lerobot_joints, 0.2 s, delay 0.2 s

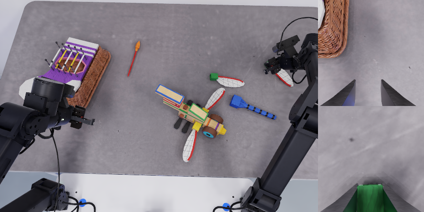R joints -24 136 110 -39 -28 -45, 533 -444 17, 49 29 -82, 48 -88 -2, 24. L joints -18 60 57 -59 -1 0, 241 236 168, 44 -12 -89, -27 -96 0, 24. Camera -12 -14 824, 39 1 -92, 3 -100 0
{"right_j1.pos": -23.7, "right_j2.pos": 136.4, "right_j3.pos": 109.9, "right_j4.pos": -38.9, "right_j5.pos": -28.4, "right_j6.pos": -45.5, "right_grip.pos": 27, "left_j1.pos": -17.7, "left_j2.pos": 60.0, "left_j3.pos": 56.8, "left_j4.pos": -58.6, "left_j5.pos": -0.6, "left_j6.pos": 0.1, "left_grip.pos": 28}

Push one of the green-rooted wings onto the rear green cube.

{"right_j1.pos": -23.6, "right_j2.pos": 135.6, "right_j3.pos": 112.2, "right_j4.pos": -42.1, "right_j5.pos": -28.4, "right_j6.pos": -45.4, "right_grip.pos": 10, "left_j1.pos": -17.7, "left_j2.pos": 60.0, "left_j3.pos": 56.8, "left_j4.pos": -58.6, "left_j5.pos": -0.6, "left_j6.pos": 0.1, "left_grip.pos": 28}
